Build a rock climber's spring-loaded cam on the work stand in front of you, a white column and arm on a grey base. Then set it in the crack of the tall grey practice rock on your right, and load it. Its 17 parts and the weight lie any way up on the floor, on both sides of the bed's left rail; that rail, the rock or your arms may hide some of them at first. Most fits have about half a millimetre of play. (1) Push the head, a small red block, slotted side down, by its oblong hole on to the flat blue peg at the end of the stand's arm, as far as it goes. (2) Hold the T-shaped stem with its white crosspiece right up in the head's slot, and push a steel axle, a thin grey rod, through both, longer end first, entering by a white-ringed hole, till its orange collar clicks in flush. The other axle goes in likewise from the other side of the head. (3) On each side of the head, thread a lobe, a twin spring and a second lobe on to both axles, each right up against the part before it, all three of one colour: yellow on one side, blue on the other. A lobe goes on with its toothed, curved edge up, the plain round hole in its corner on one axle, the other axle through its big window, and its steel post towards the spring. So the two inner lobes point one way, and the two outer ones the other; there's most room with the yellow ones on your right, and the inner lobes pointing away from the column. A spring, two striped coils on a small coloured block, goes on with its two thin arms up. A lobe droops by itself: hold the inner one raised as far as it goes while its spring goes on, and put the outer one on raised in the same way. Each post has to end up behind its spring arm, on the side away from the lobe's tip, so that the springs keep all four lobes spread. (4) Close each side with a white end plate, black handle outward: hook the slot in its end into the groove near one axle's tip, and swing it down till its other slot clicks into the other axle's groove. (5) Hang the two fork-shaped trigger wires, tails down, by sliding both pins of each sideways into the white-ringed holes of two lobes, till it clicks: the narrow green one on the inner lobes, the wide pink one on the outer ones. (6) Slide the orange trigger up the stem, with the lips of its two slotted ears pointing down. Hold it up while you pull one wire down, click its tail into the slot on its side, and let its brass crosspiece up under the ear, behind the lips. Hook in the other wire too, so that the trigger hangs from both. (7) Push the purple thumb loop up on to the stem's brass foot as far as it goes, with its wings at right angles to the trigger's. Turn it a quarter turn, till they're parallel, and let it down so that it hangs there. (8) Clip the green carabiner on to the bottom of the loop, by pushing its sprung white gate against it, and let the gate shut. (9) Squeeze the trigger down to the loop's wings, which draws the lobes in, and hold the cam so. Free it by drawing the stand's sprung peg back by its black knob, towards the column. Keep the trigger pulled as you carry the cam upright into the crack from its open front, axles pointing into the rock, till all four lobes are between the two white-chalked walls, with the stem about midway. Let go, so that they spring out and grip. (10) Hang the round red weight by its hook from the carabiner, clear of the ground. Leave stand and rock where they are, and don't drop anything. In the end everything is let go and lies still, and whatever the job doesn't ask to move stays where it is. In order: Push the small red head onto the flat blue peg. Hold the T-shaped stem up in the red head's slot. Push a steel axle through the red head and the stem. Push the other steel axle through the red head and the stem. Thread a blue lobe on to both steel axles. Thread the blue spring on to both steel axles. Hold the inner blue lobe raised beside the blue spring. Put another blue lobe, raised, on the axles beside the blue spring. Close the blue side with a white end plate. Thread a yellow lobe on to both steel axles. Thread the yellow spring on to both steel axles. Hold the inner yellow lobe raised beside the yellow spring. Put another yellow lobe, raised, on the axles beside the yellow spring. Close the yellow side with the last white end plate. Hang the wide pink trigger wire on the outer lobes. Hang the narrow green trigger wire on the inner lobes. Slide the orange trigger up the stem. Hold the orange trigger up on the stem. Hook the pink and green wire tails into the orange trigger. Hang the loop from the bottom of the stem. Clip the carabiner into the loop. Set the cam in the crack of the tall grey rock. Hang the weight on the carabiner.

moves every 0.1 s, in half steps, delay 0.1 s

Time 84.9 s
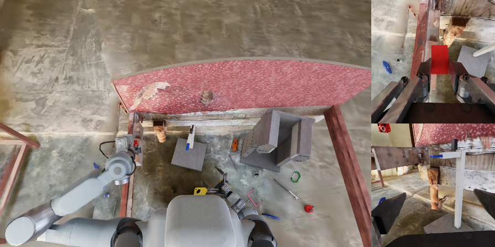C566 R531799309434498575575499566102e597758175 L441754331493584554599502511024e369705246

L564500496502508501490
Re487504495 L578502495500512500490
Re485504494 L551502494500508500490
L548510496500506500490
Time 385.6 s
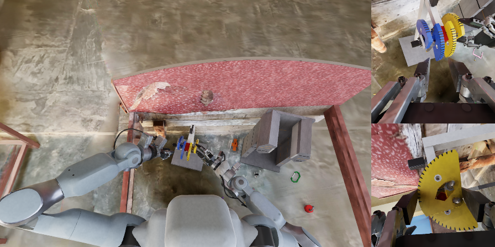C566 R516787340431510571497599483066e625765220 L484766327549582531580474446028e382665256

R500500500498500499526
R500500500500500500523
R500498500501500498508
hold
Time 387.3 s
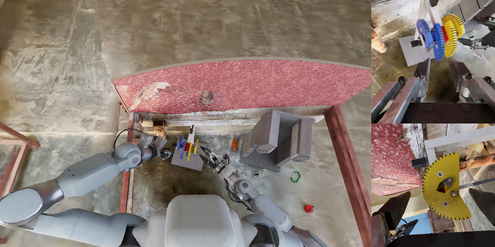C566 R522786335431510572497599483091e631757217 L484766327549582531580474446028e382665256

R544524474501498489500
R554540477500498479500
R540530485499500486500
R538532489501500485500
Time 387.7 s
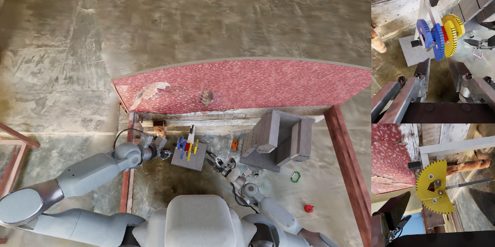C566 R530790330431515571506599484091e637746215 L484766327549582531580474446028e382665256

R548544487502498480500
R559554489500498475500
R560554487501498473500
R560552487500498475500e513460500
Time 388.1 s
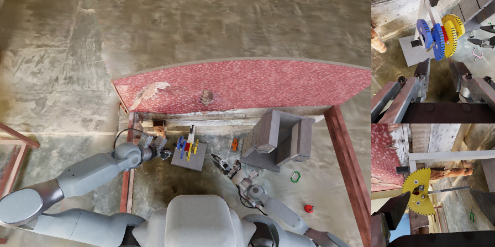C566 R539798328433524570520597486091e641738216 L484766327549582531580474446028e382665256

R560554487500498475500e512464500
R536534492500500484500
R537534491501500485500
R547542489502498480500
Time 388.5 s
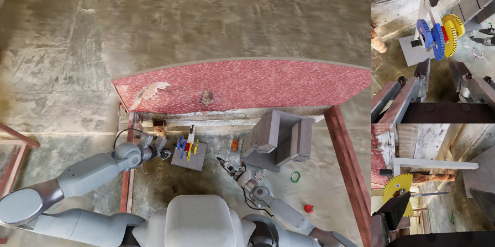C566 R549805326437533570535593487091e643731217 L484766327549582531580474446028e382665256

R560554487500498475500
R539532492500500484500
R537534491499500486500
R547542489502498480500
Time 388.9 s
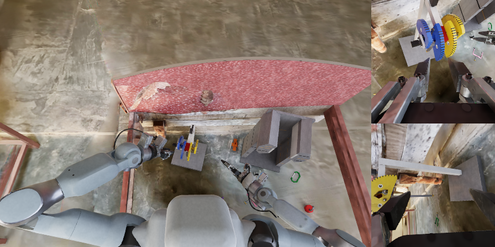C566 R557812325441541570547588489091e645725219 L484766327549582531580474446028e382665256

R560554487500498475500
R538534489500500484500
R537534491500500484500
R548542487502498480500
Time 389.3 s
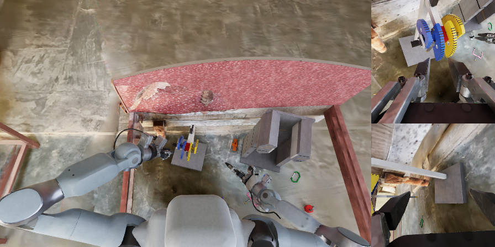C566 R566820323446548570559580490091e646722221 L484766327549582531580474446028e382665256

R560554485500498475500
R537536486500500484500e498500495
R536534488499500486500e499504490
R547542489502500480500
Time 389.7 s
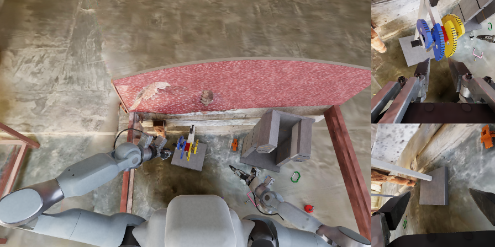C566 R574827321452554570569572492091e646720222 L484766327549582531580474446028e382665256

R561552488500500475500
R536536488499500486500
R535534490500500487500
R548542487502498480500
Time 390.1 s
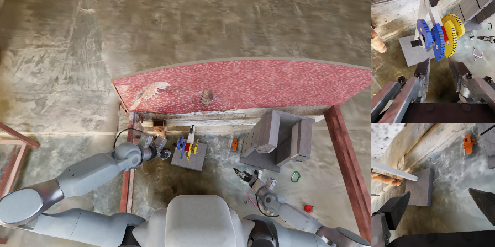C566 R583834320459559570578562493091e646721221 L484766327549582531580474446028e382665256

R561554483500500475500
R538534489500500484500
R535534490499500486500
R547542489502498480500
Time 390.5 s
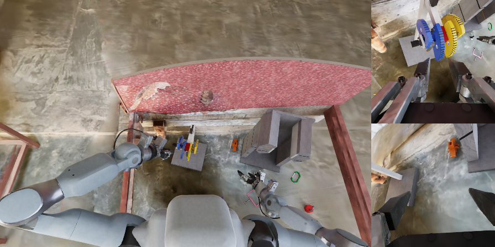C566 R592841318467563570586551495091e646723219 L484766327549582531580474446028e382665256

R559552484502500476500
R537536486499502486500
R536534488499500486500
R547542489502498480500
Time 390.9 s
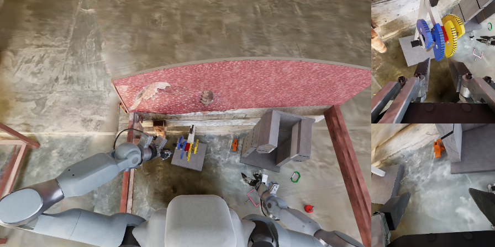C566 R599848316475566571592540496091e645726218 L484766327549582531580474446028e382665256

R559554484502500476500
R536534488499502486500
R536534488499500486500
R547542489502498480500
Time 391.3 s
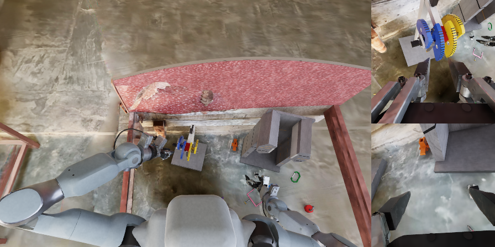C566 R609856314484568571597526497091e643731216 L484766327549582531580474446028e382665256

R555550482501500478500
R537536486499500486500
R530528491500500488500
R529526493500500487500e487524486
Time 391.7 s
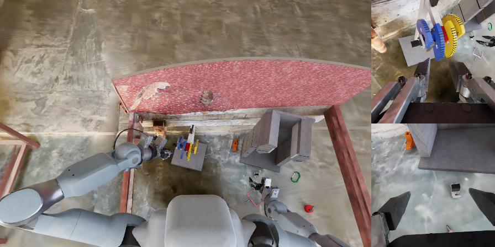C566 R617862313492569572599513499091e641736214 L484766327549582532580474446028e382665256

R527528488500502488500
R521522491499502493500
R519518494499500493500
R515516494501500494500
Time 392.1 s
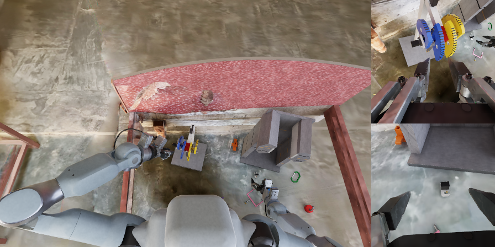C566 R622866312497569572600506499091e639739212 L484766327549582532580474446028e382665256

R511516492500500496500
R511516492498500495500
R513514493
R511514492499500497500
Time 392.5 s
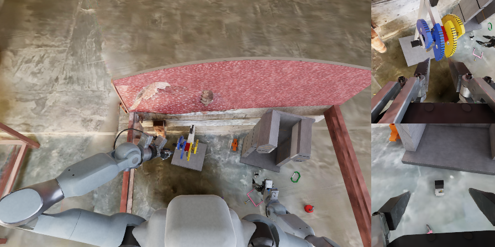C566 R624868311499569572600502499091e638741212 L484766327549582532580474446028e382665256

R505510491
R499506493
R498504495
R497504496
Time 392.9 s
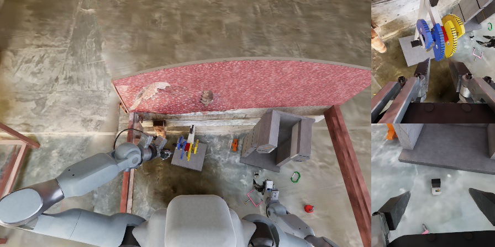C566 R625869311500569572600501499091e638742212 L484766327549582532580474446028e382665256

R497504496
R498504495
R498504495
R498504495
R498504495
R498504495
R497504496
R499504497
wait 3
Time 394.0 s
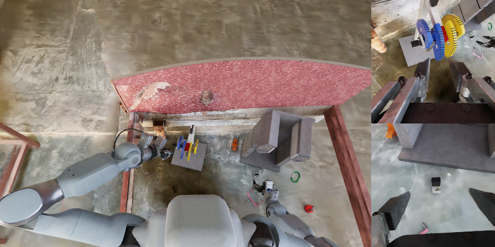C566 R625870310500569572600501499091e638743212 L484766327549582532580474446028e382665256

hold
R496518516501500498460
R495534527499500497460
R494536531500500500460
R501520523500500500477
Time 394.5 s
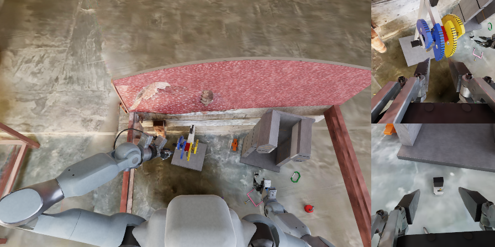C566 R624874313500569572600500500057e635747212 L484766327549582532580474446028e382665256

R504516518501500498489
R502516517
R499518515
R502514513
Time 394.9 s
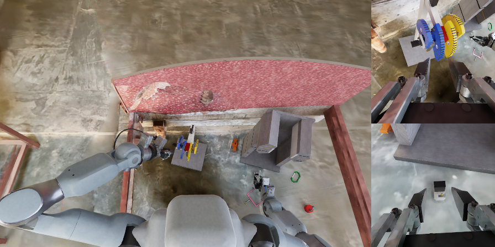C566 R624878317500569572600500500040e633752214 L484766327549582532580474446028e382665256

R501510510
R501508510
R500510509
R501512510
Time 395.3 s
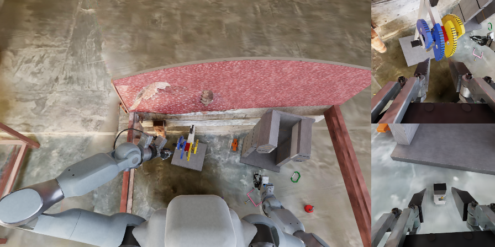C566 R624880319501569573600499500040e632755215 L484766327549582532580474446028e382665256

R501508507
R502504505
hold
hold
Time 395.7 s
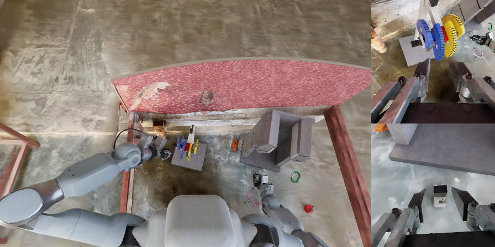C566 R624881321501569573600499500040e631757216 L484766327549582532580474446028e382665256

hold
hold
R500500500498500499460
R500500500498500499460
R499498502500500500471
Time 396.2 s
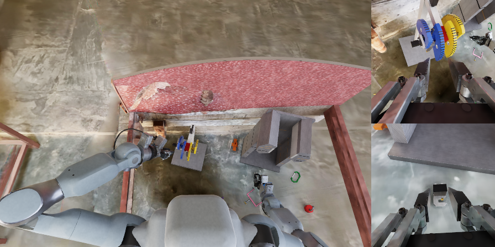C566 R624882320501569572600499500025e631757216 L484766327549582532580474446028e382665256

R502496501502500501481
R502496501500500500481
R503498499500500500481
hold
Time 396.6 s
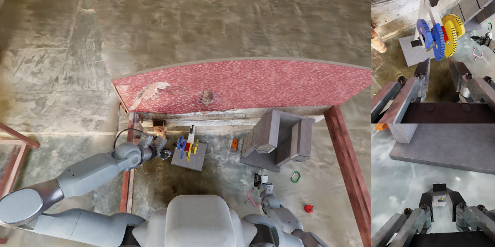C566 R624882320500569572600500500020e631756216 L484766327549582532580474446028e382665256

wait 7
R501484498
R500470496
R498462495
R495462493
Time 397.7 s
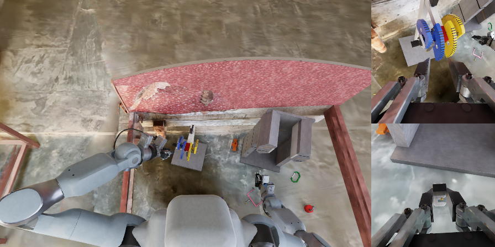C566 R625878320501569572600499500020e633753215 L484766327549582532580474446028e382665256

R492462493499500502490
R487460495498502504490
R470452500496506511490
R453448502495510518490
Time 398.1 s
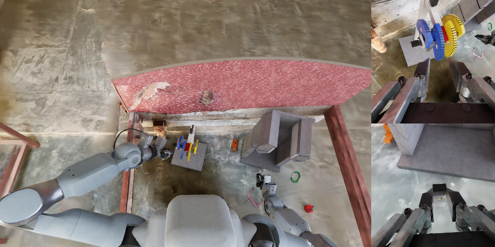C566 R624870318500570571600502498020e637746214 L484766327549582532580474446028e382665256

R435440510492512523490
R424438511489516528490
R418432517490516531490
R416432516490516531490e505480491
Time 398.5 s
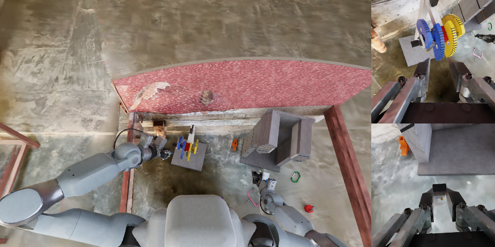C566 R613859320496575566597518485020e640738214 L484766327549582532580474446028e382665256

R419432515490516531490e501486489
R421432516492518532490
R422434514491516529490
R422432514491516529490
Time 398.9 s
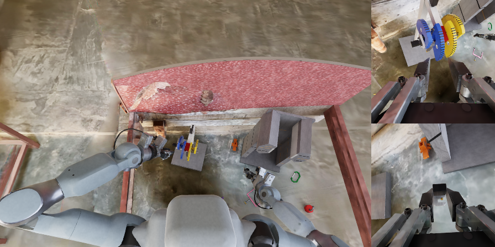C566 R598847322487578561588537470020e641735213 L484766327549582532580474446028e382665256

R421430516490516531490
R421432516490518531490
R421432519493518530490
R420430518493516530490
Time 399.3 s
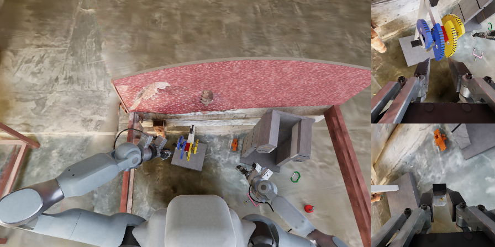C566 R583835324478579557573552455020e640737213 L484766327549582532580474446028e382665256

R422430517490516531490
R421430519490518531490
R423430520493518530490e476550498
R421430519493518530490
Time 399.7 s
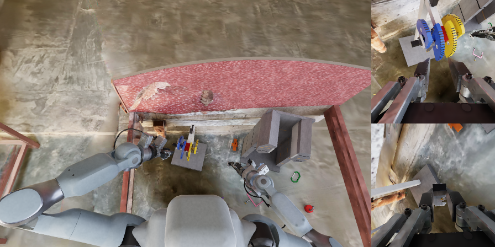C566 R568823326468578553553561442020e637743213 L484766327549582532580474446028e382665256

R422430517492518532490
R422428517492518532490
R422432514490518531490
R419432515492516532490
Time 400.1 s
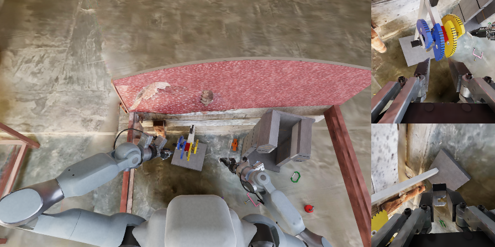C566 R554810329459574553530566431020e632753214 L484766327549582532580474446028e382665256

R419432515492516532490
R422432514490516531490
R420430513490516531490e426586523
R420430513492518532490e412592523
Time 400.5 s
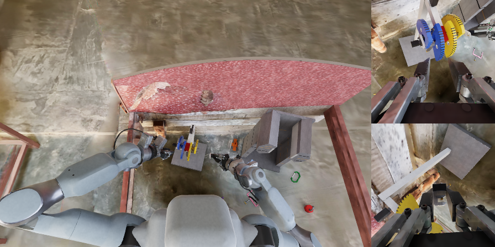C566 R540798331450569553506563423020e624765219 L484766327549582532580474446028e382665256

R419428515492518532490
R421430512492516532490
R449454506497508519490e439546519
R478482499e463526505
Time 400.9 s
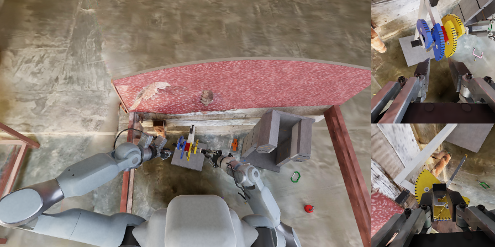C566 R526786334444562555483557419020e611779224 L484766327549582532580474446028e382665256

R495494502
R499496502
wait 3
R495498504
R489500508501500503490
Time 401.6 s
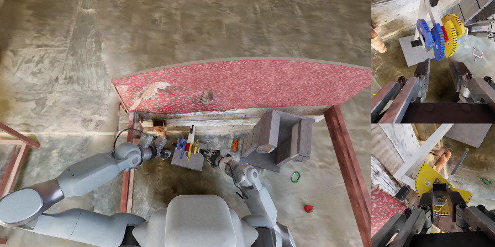C566 R524785334443561555482557420020e606782224 L484766327549582532580474446028e382665256

R488502505e466518495
R493508505e461520492
R493508508
R500512509
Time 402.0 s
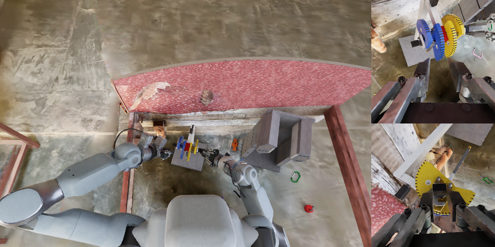C566 R522785335442560556482557420020e601785224 L484766327549582532580474446028e382665256

R498512508
R499512506504500502490e482508488
R499510506504500500490e479508484
R503510504508500498490
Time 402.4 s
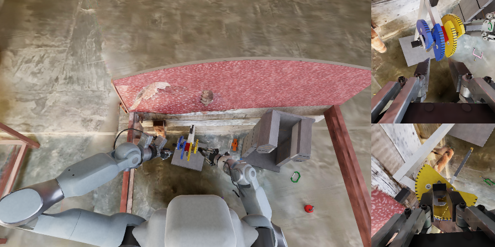C566 R522787337442559556482558421020e599785223 L484766327549582532580474446028e382665256

R501506503513500498490
R500506500515500497490
R499502497518500496490
R499502497519500494490
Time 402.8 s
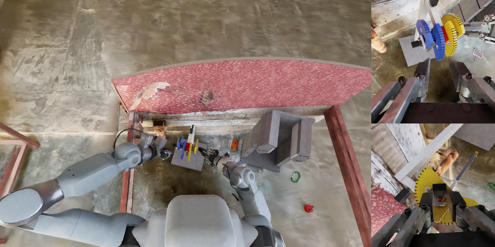C566 R523789337443555562483566427020e598785217 L484766327549582532580474446028e382665256

R497502496519500494490
R497502496518500496490
R497502496518500496490
R499502497518500496490
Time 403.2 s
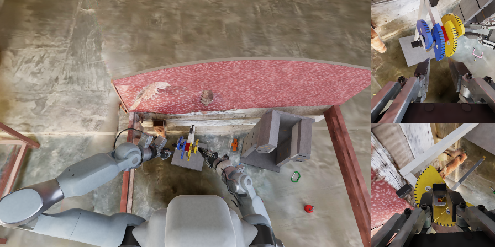C566 R523789337445549568485575435020e598782209 L484766327549582532580474446028e382665256

R499502497519500494490
R499502497519500494490
R497502496518500496490
R499504497518500496490
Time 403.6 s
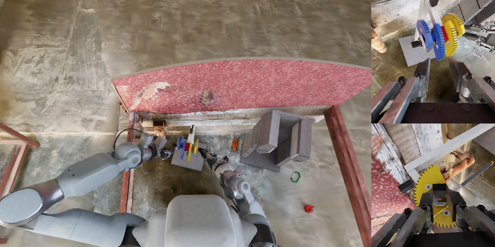C566 R522789337447540575489584448020e599779202 L484766327549582532580474446028e382665256

R499504497518500496490
R499504497518500496490
R499504497518500496490
R498504499519500494490
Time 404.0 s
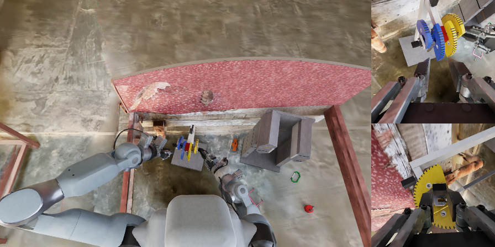C566 R522790336448531580491591460020e599776196 L484766327549582532580474446028e382665256

R498504499519500494490
R499504497518500496490
R499504497518500496490
R498504499516500495490
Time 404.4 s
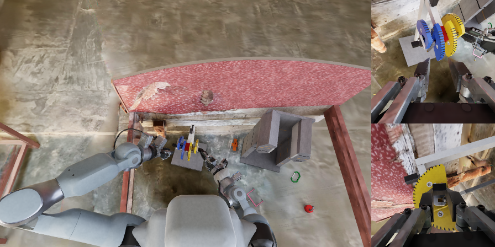C566 R522790336449521583495596473020e599774194 L484766327549582532580474446028e382665256

R498506499516498495490
R498504499518498496490
R500504500519500494490
R498504499519500494490
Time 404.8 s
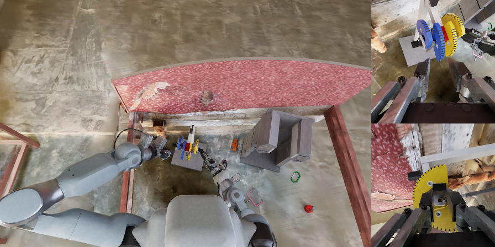C566 R522790336449512585499599486020e599773193 L484766327549582532580474446028e382665256

R498504499518500496490
R500504500518500496490
R500506500518500496490
R500506500518500496490e487508502
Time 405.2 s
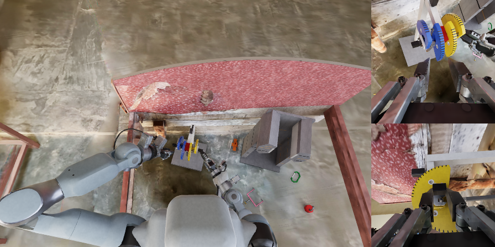C566 R522791336449502586502600500020e599774193 L484766327549582532580474446028e382665256

R499504502518500496490e486510504
R499504502510500499490
hold
hold
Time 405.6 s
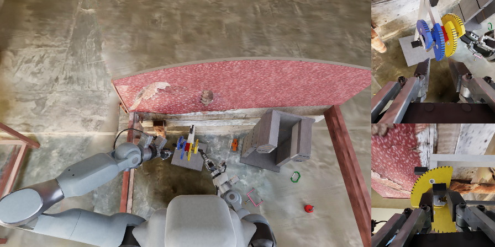C566 R522791336449494586504599509020e597775193 L484766327549582532580474446028e382665256

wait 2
R500500500500502500526
R500500500500500500526
R498500499500500500522
R498500499500500500507
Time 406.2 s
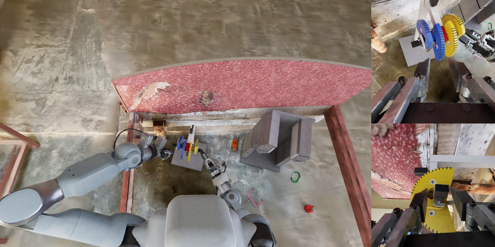C566 R522791336450494586504599509041e597775193 L484766327549582532580474446028e382665256

hold
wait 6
R508502486
R517502473
R524504465
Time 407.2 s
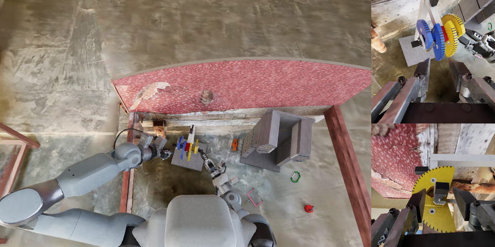C566 R523791334449494586504599509044e598774192 L484766327549582532580474446028e382665256

R524502468
R527506467499498497500
R532510467500496496500
R542526464500494487500
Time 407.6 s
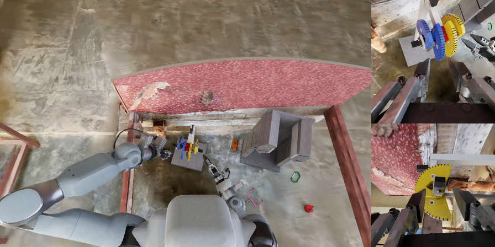C566 R527792329449494586505599509044e601768188 L484766327549582532580474446028e382665256

R550540463502494480500
R539534474501496482500
R538536475501494482500
R545540472503492479500
